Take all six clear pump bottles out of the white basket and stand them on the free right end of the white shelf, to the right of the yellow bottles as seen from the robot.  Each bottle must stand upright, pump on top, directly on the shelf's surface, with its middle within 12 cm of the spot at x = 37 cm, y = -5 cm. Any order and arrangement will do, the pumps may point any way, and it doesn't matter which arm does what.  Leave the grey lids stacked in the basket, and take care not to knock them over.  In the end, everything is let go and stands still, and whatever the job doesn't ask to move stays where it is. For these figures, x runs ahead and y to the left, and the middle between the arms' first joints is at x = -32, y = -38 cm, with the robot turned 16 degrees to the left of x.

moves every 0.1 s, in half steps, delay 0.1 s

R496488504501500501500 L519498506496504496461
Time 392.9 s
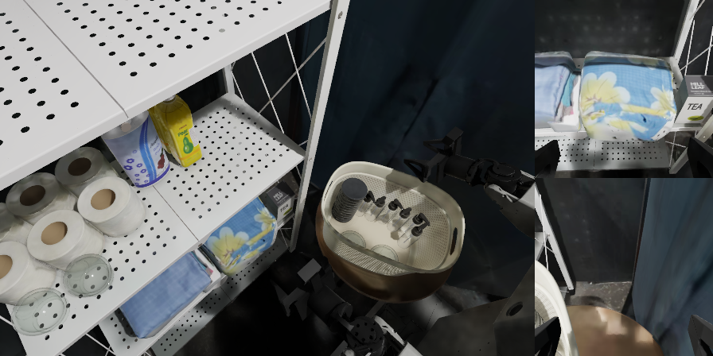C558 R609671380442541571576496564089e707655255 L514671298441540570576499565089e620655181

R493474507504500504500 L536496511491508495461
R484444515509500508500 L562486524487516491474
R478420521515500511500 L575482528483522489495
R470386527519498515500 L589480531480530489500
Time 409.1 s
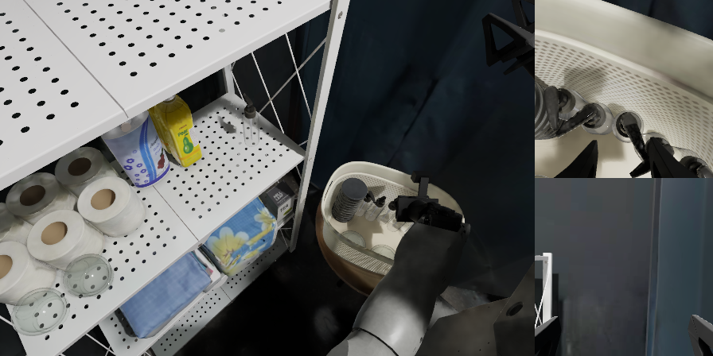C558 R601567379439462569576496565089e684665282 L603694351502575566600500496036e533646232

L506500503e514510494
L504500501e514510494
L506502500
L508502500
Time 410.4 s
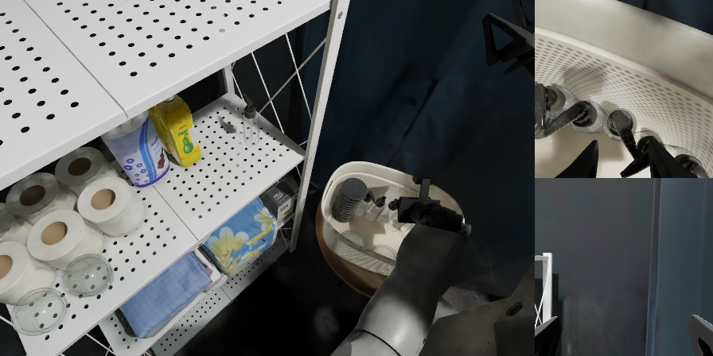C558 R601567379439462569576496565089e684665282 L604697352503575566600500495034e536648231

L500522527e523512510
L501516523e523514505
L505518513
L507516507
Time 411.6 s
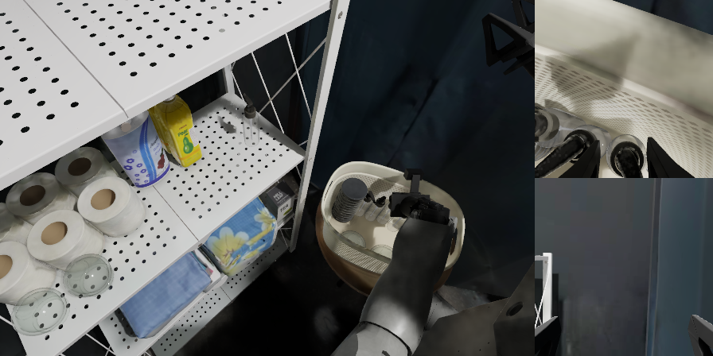C558 R601567379439462569576496565089e684665282 L603703359503575566600500496033e541651234

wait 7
L501504496499500501467
L504506496500500500467
L504506496500500500481
L501506496500500500486
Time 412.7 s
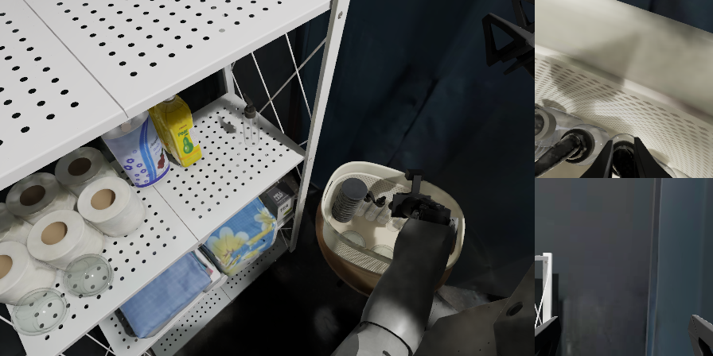C558 R601567379439462569576496565089e684665282 L604703359503575566600500495015e542651234

L501504496500500500486
L501504496500500500486
L500504497
L500506497
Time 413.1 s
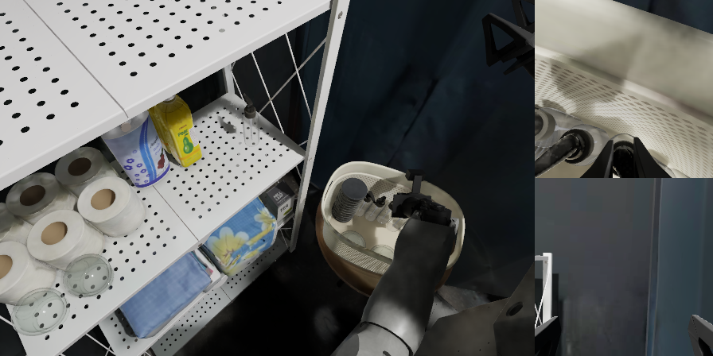C558 R601567379439462569576496565089e684665282 L604703359503574567600501495014e542651234

L500504497
L500504497
L500504497
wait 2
L499488499497502500490
L496474502497504500490
L496450504500510500490
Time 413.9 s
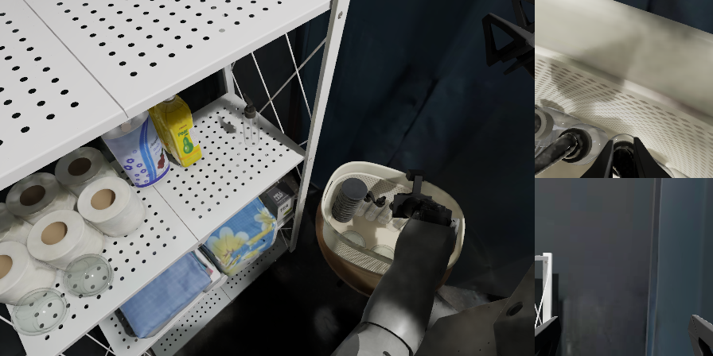C558 R601567379439462569576496565089e684665282 L605703358504575566600500494014e541651234

L490428510503512503490
L491390516504518501490
L494362521504520501490
L488336522506522500490
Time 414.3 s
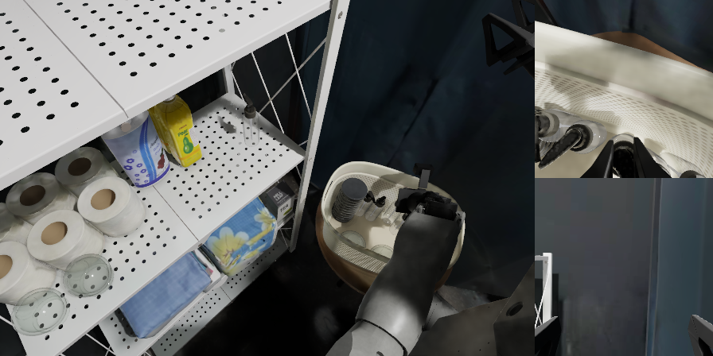C558 R601567379439462569576496565089e684665282 L606691357511577563599500484014e536647236

L484324518507524501490
L461328504506516503490
L435336494506506505490e421428517
L406356481506494503490e413422491
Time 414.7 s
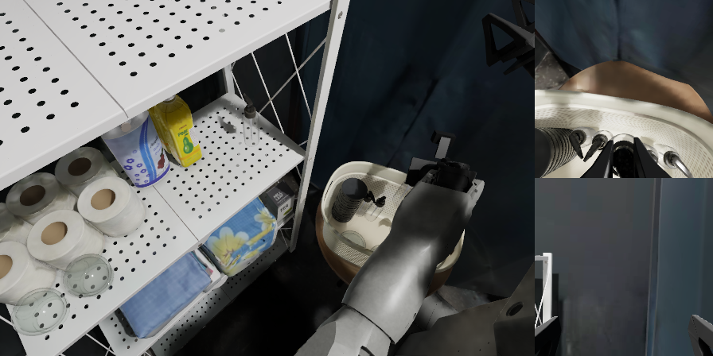C558 R601567379439462569576496565089e684665282 L604664358520577561596499471014e527640241

L384366469503490503490e404412471
L357378466505480507490
L354398466505474507490
L364420456503474503490e429420426
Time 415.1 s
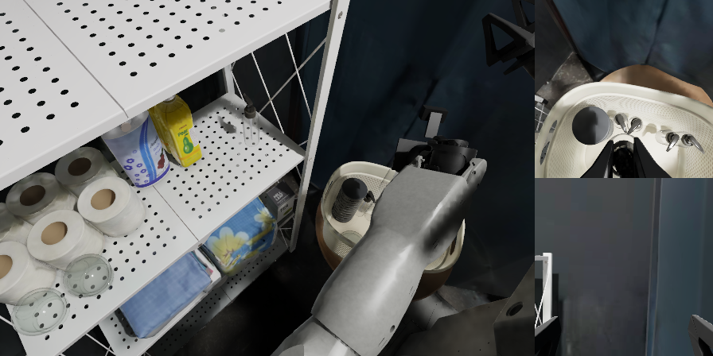C558 R601567379439462569576496565089e684665282 L580637353513576564598500480014e510624234

L368426451501476501490e426406421
L351412455502472504490e429394418
L331394458505466507490e436390410
L327398460505466507490e447390410
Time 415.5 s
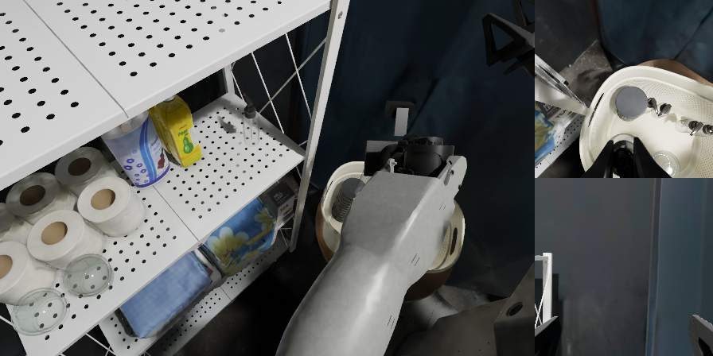C558 R601567379439462569576496565089e684665282 L558626344504577564600498495014e499610221

L331404461504466504490e457396411
L335420489504468504490e468412440
L341432516504468504490
L361460562503472506490
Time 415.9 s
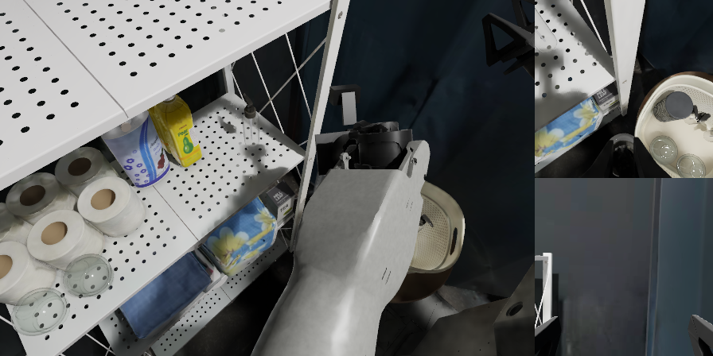C558 R601567379439462569576496565089e684665282 L529612339490577563599500516014e492595209

L395488593503478503490
L431506613503486503490e495490594
L449516614503490500490e497484598
L460502596504492501490
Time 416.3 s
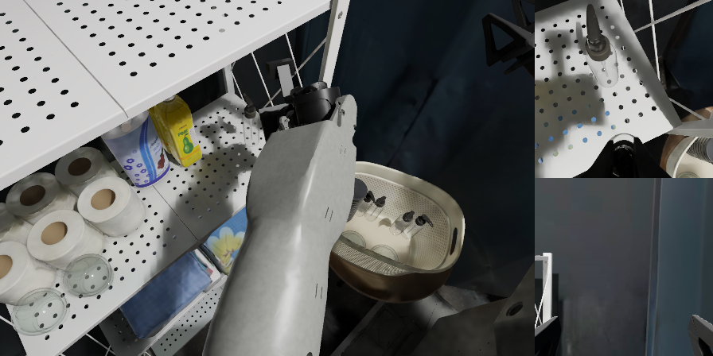C558 R601567379439462569576496565089e684665282 L508615355480577560595501530014e491593219

L459484582506492505490
L478492550504496504490e496474540
L493506529e491464519
L493500513
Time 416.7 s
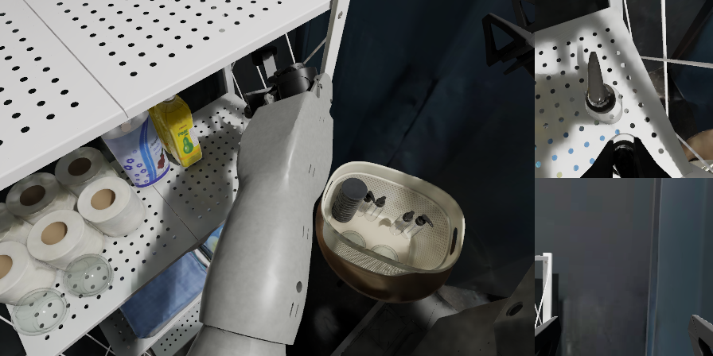C558 R601567379439462569576496565089e684665282 L502617368477576561594501534014e491590230

L493496507
L494498503e492470500
L499500501e490460499
L499496499
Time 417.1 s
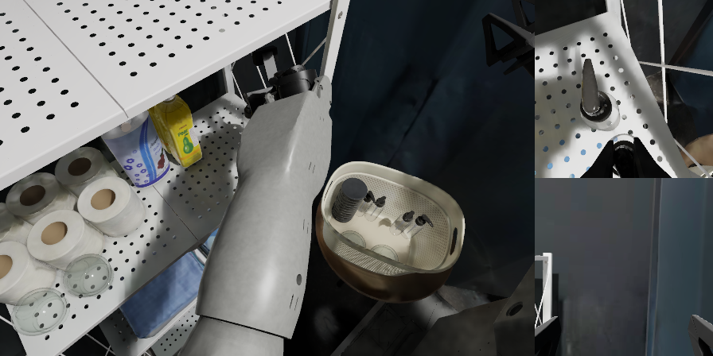C558 R601567379439462569576496565089e684665282 L502618370477575562594500534014e490586231

L499496499
hold
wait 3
L497498497500498500527
L497498494500498500527
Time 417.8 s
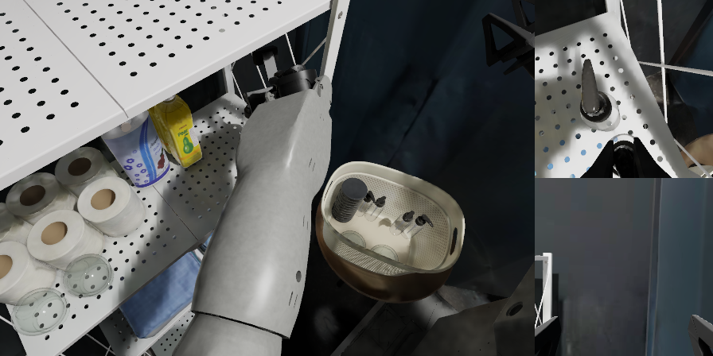C558 R601567379439462569576496565089e684665282 L502618370477575562594501534016e489583230

L504490481500498500522
L510476468501500501505e489462474
L525464444e487452450
L531444428503504503500
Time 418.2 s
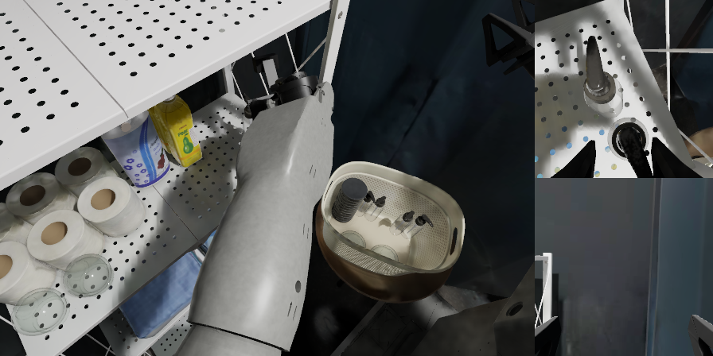C558 R601567379439462569576496565089e684665282 L502620366477577560594501535039e489581228

L553448419507512504500
L573474412506520503500
L597524416503532500500
L607556425501542499500
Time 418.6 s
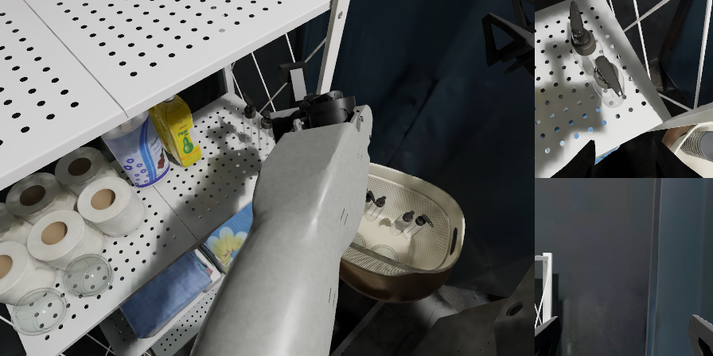C558 R601567379439462569576496565089e684665282 L516613349483575564597501524039e487576213

L601576449501546501500e507518454
L596584469504548501500
L588584497507548501500
L585588508508550500500
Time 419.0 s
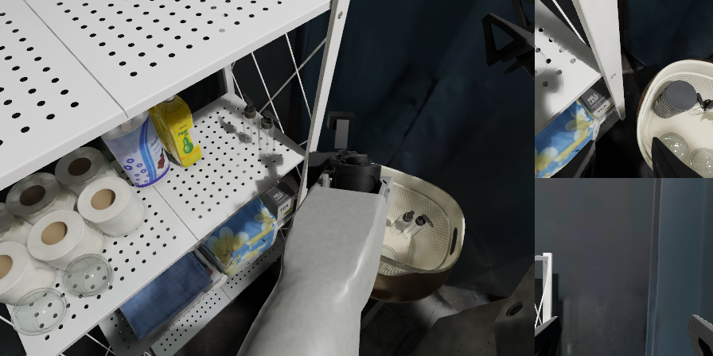C558 R601567379439462569576496565089e684665282 L536630339506574567600501491039e488580205

L590592512507552498500
L588596511506550497500e515568533
L588592511506550497500e520578535
L595602512508556497500e526584543
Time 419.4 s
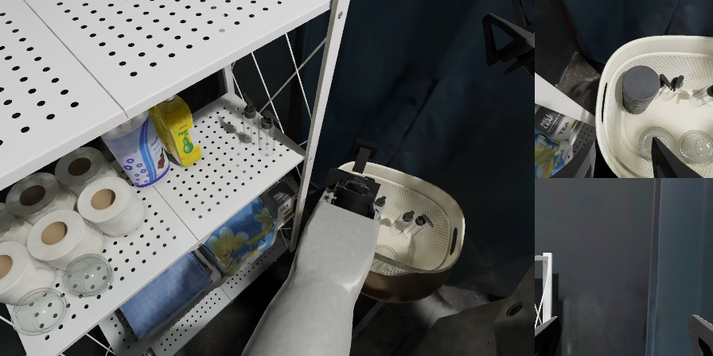C558 R601567379439462569576496565089e684665282 L552647340529572563591500458039e490588210

L605620507505558494500e528584556
L608620501501554493500
L604598512505548494500
L599582526508544497500e542580572
